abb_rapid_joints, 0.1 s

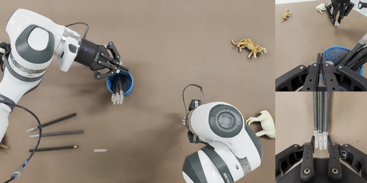R joints -1 3 28 -137 -2 139 126, 436 -174 41, 0 -2 -100, -100 9 0, 29. L joints -13 38 -4 -87 -61 102 123, 604 49 105, -30 -83 -47, -94 33 0, 5. Camera 437 13 883, 12 -1 -99, -1 -100 1
T_ROB_R: MoveAbsJ [-1.1,3.0,28.2,-136.9,-2.5,139.0,125.8], vmax, fine, tool0;
T_ROB_R: g_MoveTo 29.0;
T_ROB_L: MoveAbsJ [-13.5,38.1,-4.4,-86.9,-61.0,101.6,123.0], vmax, fine, tool0;
T_ROB_L: g_MoveTo 4.9;

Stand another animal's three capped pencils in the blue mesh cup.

T_ROB_R: MoveAbsJ [-1.3,-0.9,27.9,-132.5,6.1,130.8,116.2], vmax, fine, tool0;
T_ROB_R: g_MoveTo 0.0;
T_ROB_L: MoveAbsJ [-13.5,38.1,-4.3,-87.2,-60.9,101.7,123.1], vmax, fine, tool0;
T_ROB_L: g_MoveTo 0.0;
